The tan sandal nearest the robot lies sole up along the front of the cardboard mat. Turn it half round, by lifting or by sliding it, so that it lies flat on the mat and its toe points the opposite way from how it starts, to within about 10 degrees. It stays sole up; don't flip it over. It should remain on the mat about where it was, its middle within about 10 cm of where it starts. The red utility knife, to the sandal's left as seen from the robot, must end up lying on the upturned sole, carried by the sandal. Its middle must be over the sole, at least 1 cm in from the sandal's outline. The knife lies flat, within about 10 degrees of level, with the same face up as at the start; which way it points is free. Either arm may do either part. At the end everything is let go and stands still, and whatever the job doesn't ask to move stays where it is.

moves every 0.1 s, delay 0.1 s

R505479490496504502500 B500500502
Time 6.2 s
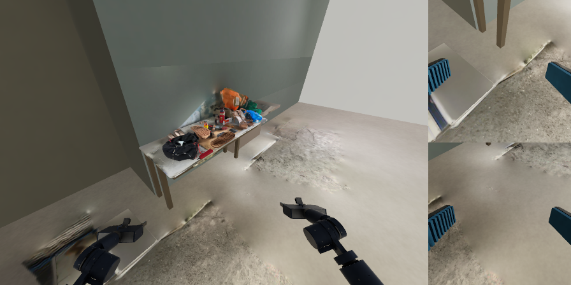C532 R602683378501565576600500499091e608644251 L394698360500568574600498502092e390647233 E500532

R509457481492509503500 L503499502
R510452479491510504500 L503499502
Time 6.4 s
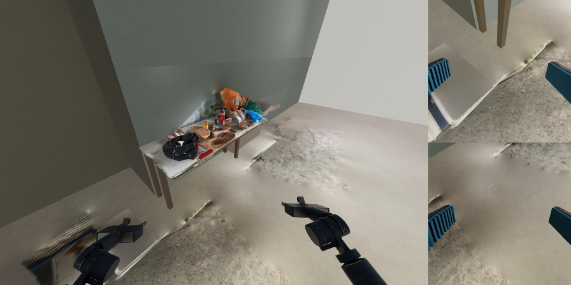C532 R604677375503569572600501494091e608643253 L394698360500568574600498502092e390647233 E500532

R510452478491510504500e518488527 L502499502
R510451478492510503500e521484533 L501499502
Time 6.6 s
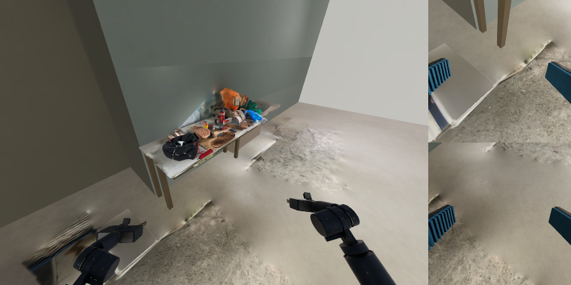C532 R607664369507575565598505483091e609641260 L394698360500568574600498502092e390647233 E500532

R512451478491509502500 L501499501
R510451479491510504500
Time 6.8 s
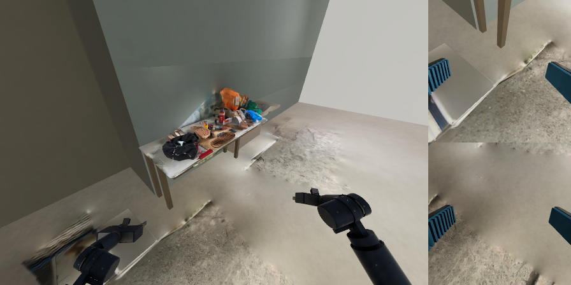C532 R609656365510579561597504478091e612638266 L394698360500568574600498502092e390647233 E500532

R510451479492510504500
R510450479492510504500
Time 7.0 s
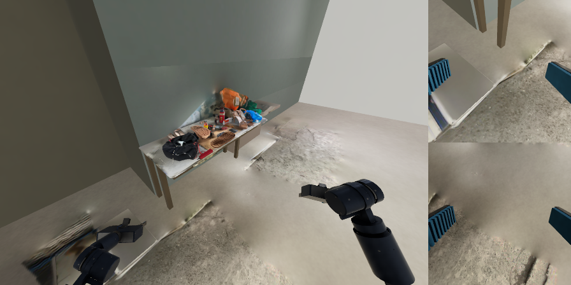C532 R611645360512583554595505470091e611633275 L394698359500568574600498502092e390647233 E500532

R509450479491510504500
R509450479491510503500
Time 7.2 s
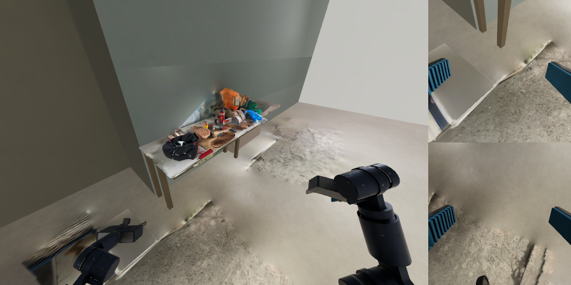C532 R614635355514587547592506462091e610626285 L394698359500568574600498502092e390647233 E500532

R510450479492510503500e566438528
R507463485495507503500e585441511
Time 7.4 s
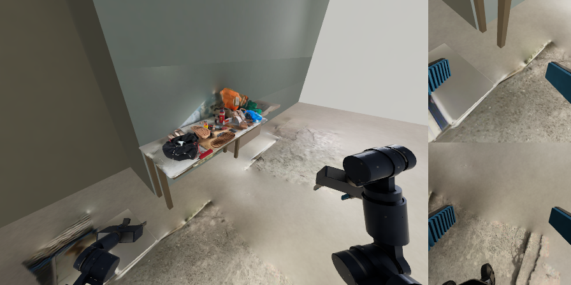C532 R614622352514590541588508453091e617614293 L394698359500568574600498502092e390647233 E500532

R510474481493505501500e569447503
R511478484494505501500e542457502
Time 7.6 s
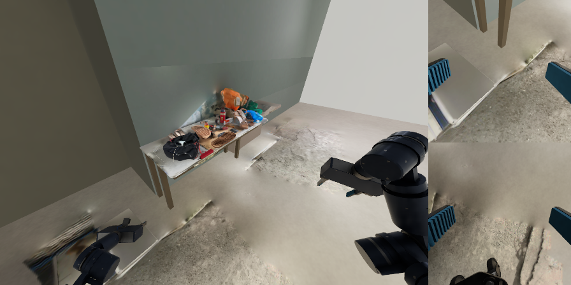C532 R616616347514593535586506449092e629603295 L394698359500568574600498502092e390647233 E500532

R508479490496504501500
R505480491496503501500
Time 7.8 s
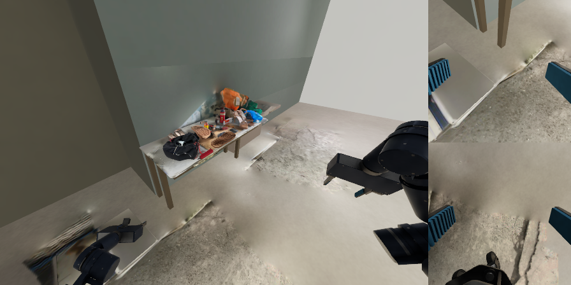C532 R618613346514594533585506447091e635597295 L394698359500568574600498502092e390647233 E500532

R504481491497504501500
R504479491497504501500
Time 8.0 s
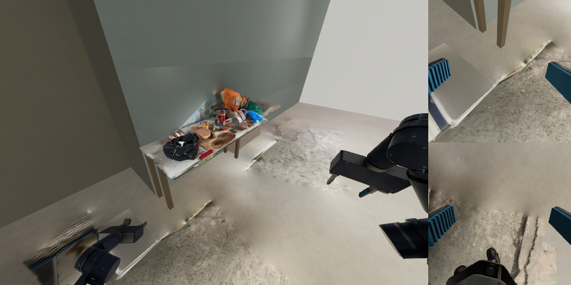C532 R619611344514595529583505444092e637594296 L394700360500567574600497502092e390647233 E500532

R504478491496503501500
R504478491496504501500
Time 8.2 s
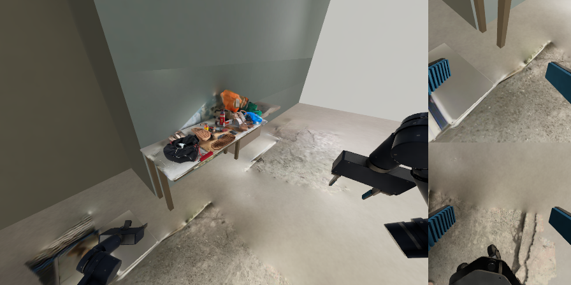C532 R619611342514595527581504442092e639592295 L394704359500568574600497502092e391647232 E500532

R504478491496504501500 L501504500
R505479491497504502500 L501506500
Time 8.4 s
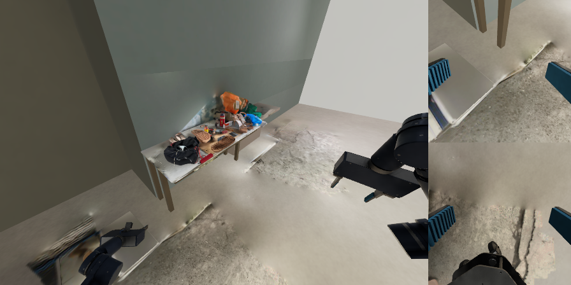C532 R620613339513596523579504439092e641592294 L394709359500568574600497502092e392647233 E500532

R503486495497503501500 L501508499
R502485495497502500500 L501509499
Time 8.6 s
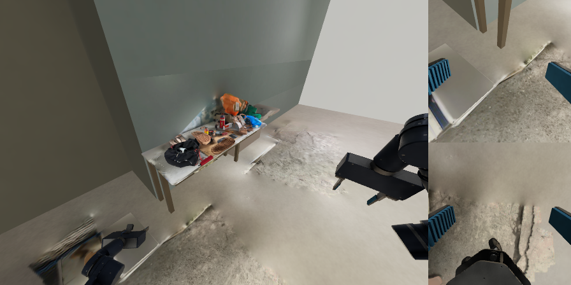C532 R622613338513597521577503437092e642592293 L394712360500568574600497502092e393647233 E500532

R503481492497503501500 L501510499
R504478491496504501500 L501507499
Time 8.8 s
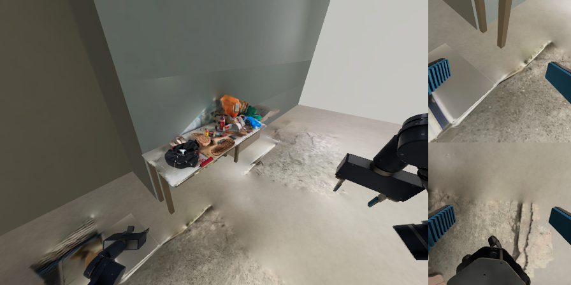C532 R622614337513597519577502436092e643592293 L393716359500568574600497502092e394647234 E500532

R504478491496504501500 L502508499
R504478490496504501500 L502508499
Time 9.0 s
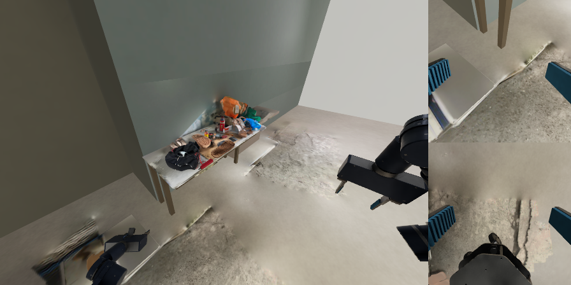C532 R623615335512598516575502434092e644591292 L393721360500568574600498503092e395647235 E500532

R502486494497502500500 L502508498
R500495499 L503509498
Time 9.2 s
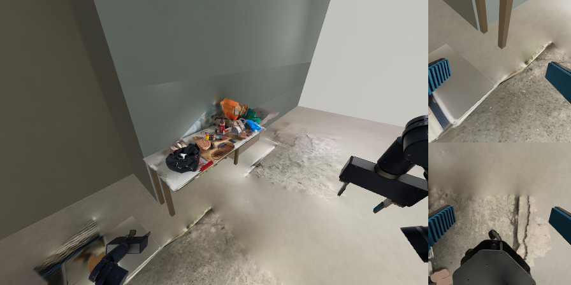C532 R624616333512598513573500431092e645591291 L393725360500567574600498503092e397648237 E500532

L503511498
L502511498
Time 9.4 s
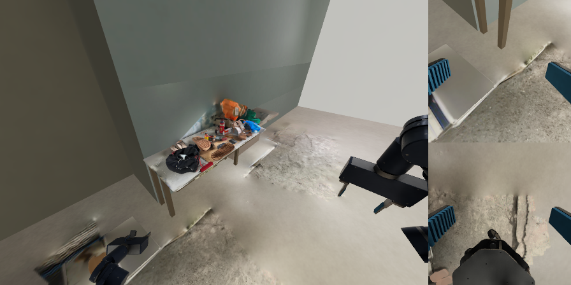C532 R624616333512598513573500431092e645591291 L393726359500568574600497502092e397647237 E500532

L501509499
L501505500
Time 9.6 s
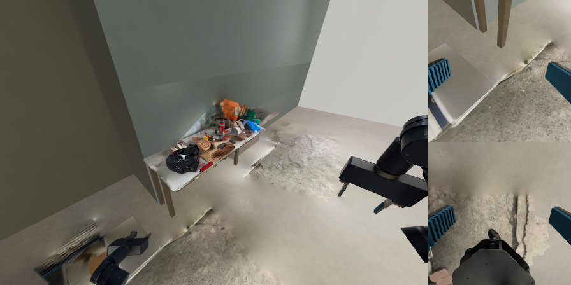C532 R624616333512598513573500431092e645591291 L394728359500568574600497502092e398647238 E500532

L501502499
hold
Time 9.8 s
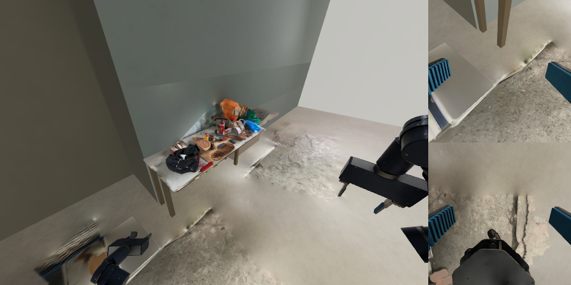C532 R624616333512598513573500431092e645591291 L394728359500568574600497502092e398647238 E500532

hold
B505498504
B509496508
B514494512
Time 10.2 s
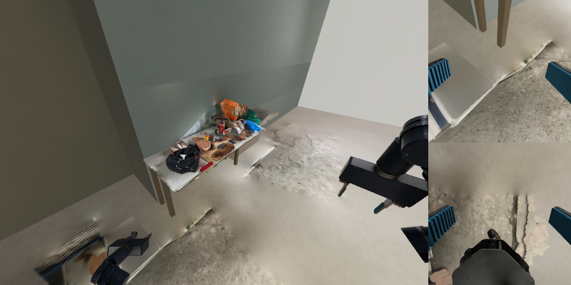C532 R624616333512598513573500431092e645591291 L394728359500568574600497502092e398647238 E500532

B517493514
B518492515
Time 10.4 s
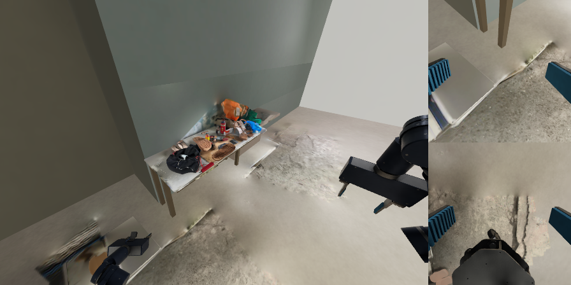C532 R624616333512598513573500431092e645591291 L394728359500568574600497502092e398647238 E500532

B518491515
B518491515
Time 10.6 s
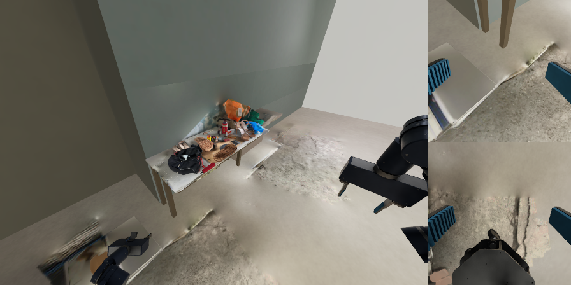C532 R624616333512598513573500431092e645591291 L394728359500568574600497502092e398647238 E500532

B518491515
B518491515
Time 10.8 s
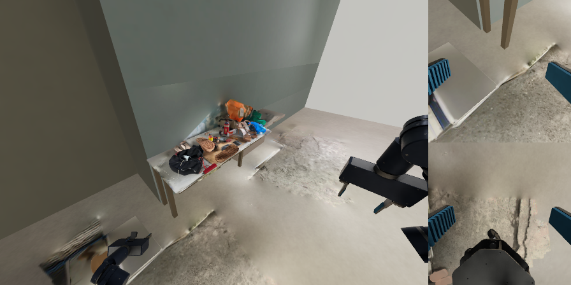C532 R624616333512598513573500431092e645591291 L394728359500568574600497502092e398647238 E500532

B518491515
B518491515
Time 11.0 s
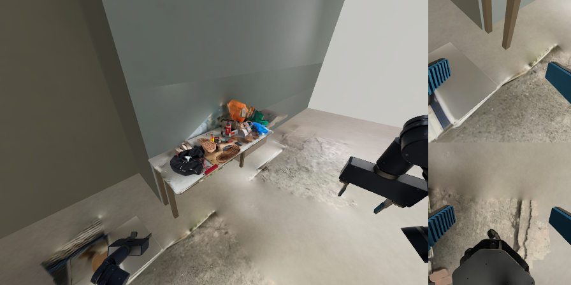C532 R624616333512598513573500431092e645591291 L394728359500568574600497502092e398647238 E500532

B518492515
B518492515
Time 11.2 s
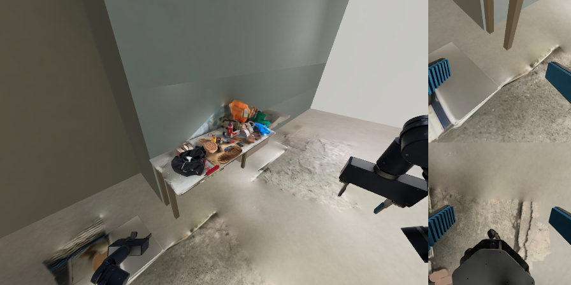C532 R624616333512598513573500431092e645591291 L394728359500568574600497502092e398647238 E500532

B518492515
B518491515
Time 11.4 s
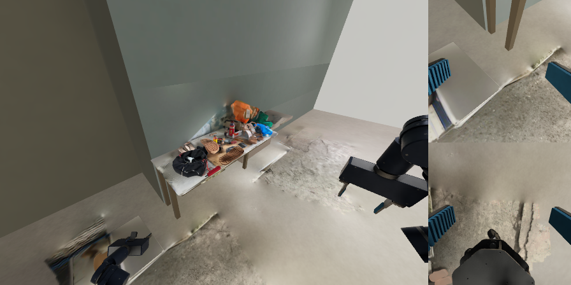C532 R624616333512598513573500431092e645591291 L394728359500568574600497502092e398647238 E500532

B518491515
B518491515
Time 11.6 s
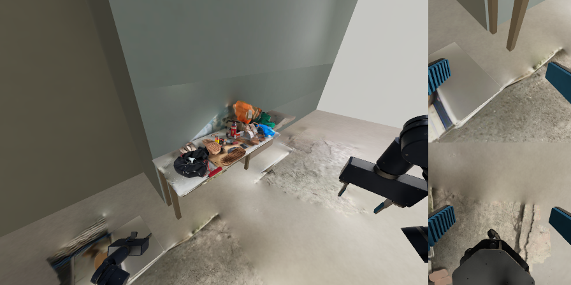C532 R624616333512598513573500431092e645591291 L394728359500568574600497502092e398647238 E500532

B519491515
B519491515
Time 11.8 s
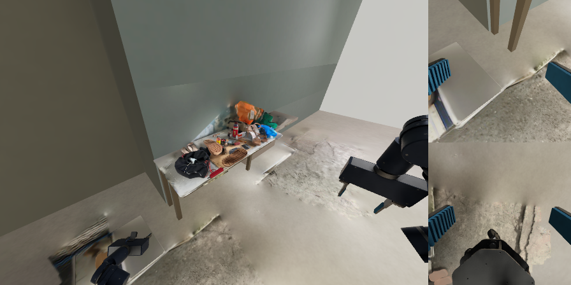C532 R624616333512598513573500431092e645591291 L394728359500568574600497502092e398647238 E500532

B518491516
B518491516
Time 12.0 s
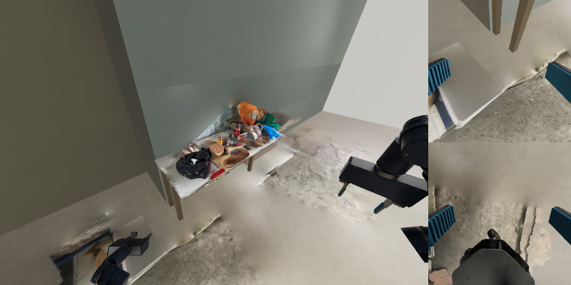C532 R624616333512598513573500431092e645591291 L394728359500568574600497502092e398647238 E500532

B518491515
B518491515
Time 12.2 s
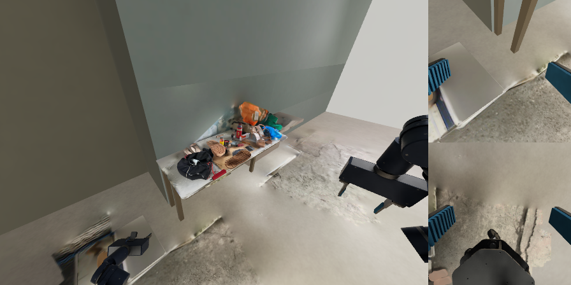C532 R624616333512598513573500431092e645591291 L394728359500568574600497502092e398647238 E500532

B518491515
B518491515
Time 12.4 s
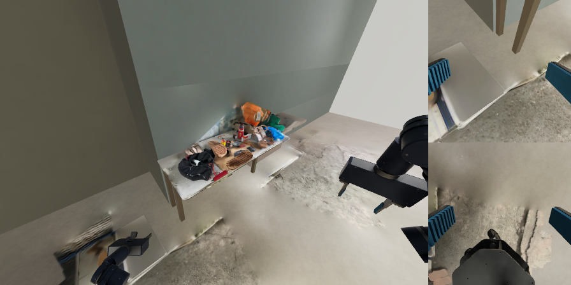C532 R624616333512598513573500431092e645591291 L394728359500568574600497502092e398647238 E500532

B518491516
B518492516
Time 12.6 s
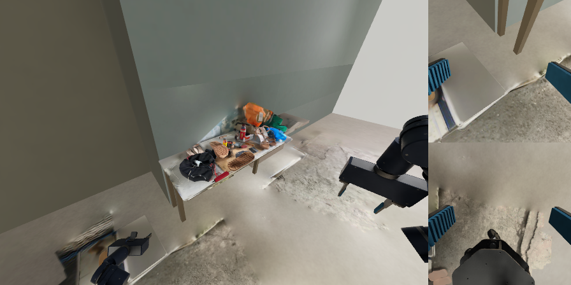C532 R624616333512598513573500431092e645591291 L394728359500568574600497502092e398647238 E500532

B518492515
B518492515
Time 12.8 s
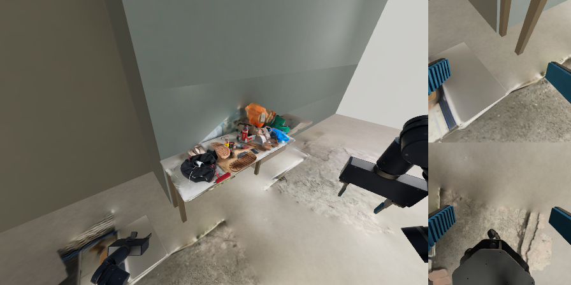C532 R624616333512598513573500431092e645591291 L394728359500568574600497502092e398647238 E500532

B518491515
B518491515
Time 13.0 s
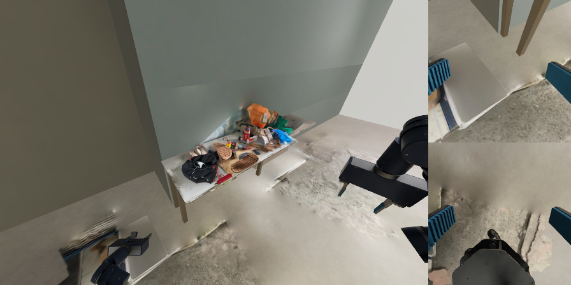C532 R624616333512598513573500431092e645591291 L394728359500568574600497502092e398647238 E500532

B518491515
B518491515
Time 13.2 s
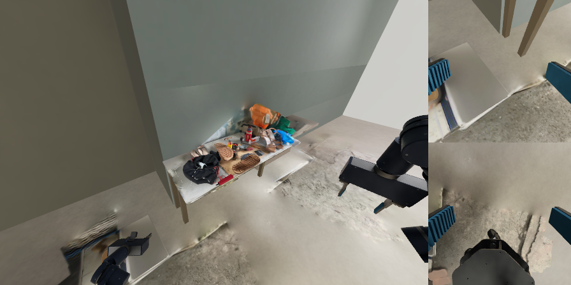C532 R624616333512598513573500431092e645591291 L394728359500568574600497502092e398647238 E500532

B518491515
B518491516
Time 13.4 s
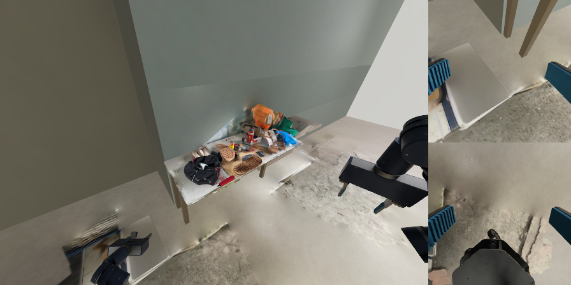C532 R624616333512598513573500431092e645591291 L394728359500568574600497502092e398647238 E500532

B518491516
B518491516
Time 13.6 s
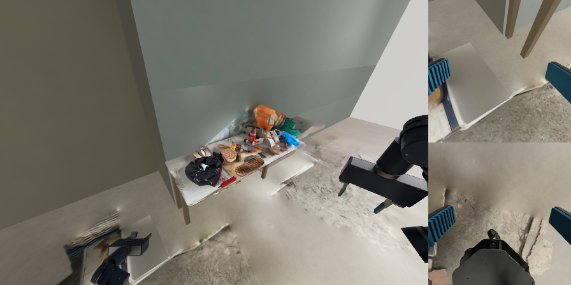C532 R624616333512598513573500431092e645591291 L394728359500568574600497502092e398647238 E500532

B518491515
B518491515
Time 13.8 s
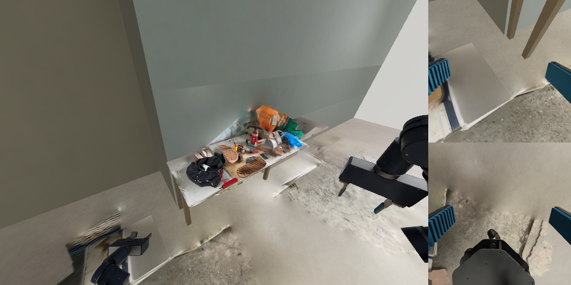C532 R624616333512598513573500431092e645591291 L394728359500568574600497502092e398647238 E500532

B518491515
B518491515
